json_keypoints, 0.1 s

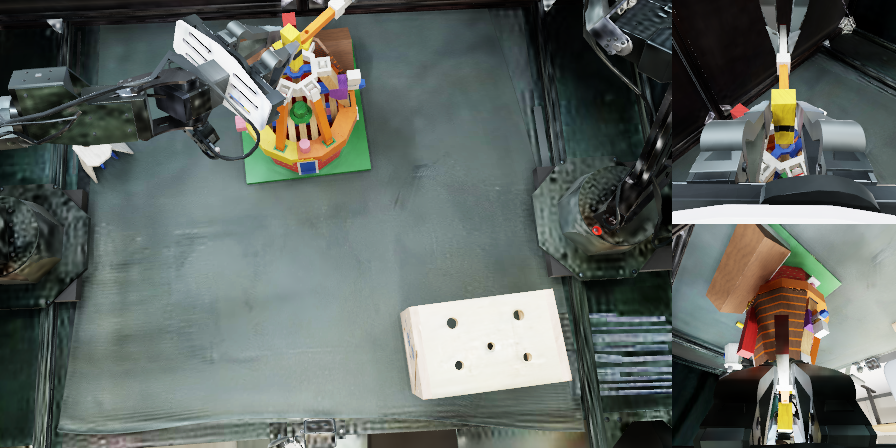R 267 -74 277, -35 41 -84, -73 -68 -2, 8. L 180 16 302, 60 -63 -49, -73 -69 -1, 19. Camera -191 -26 901, 23 -2 -97, -5 -100 0
{"right": {"points": [308.7, -123.3, 377.9, 276.7, -65.0, 277.1, 256.3, -83.9, 276.4]}, "left": {"points": [107.4, 91.2, 360.6, 165.4, 2.3, 301.4, 193.8, 29.2, 301.8]}}

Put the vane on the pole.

{"right": {"points": [302.6, -117.1, 376.6, 266.9, -62.0, 275.7, 252.3, -75.6, 275.4]}, "left": {"points": [107.4, 90.9, 359.1, 172.1, 9.1, 298.9, 186.6, 22.9, 299.2]}}
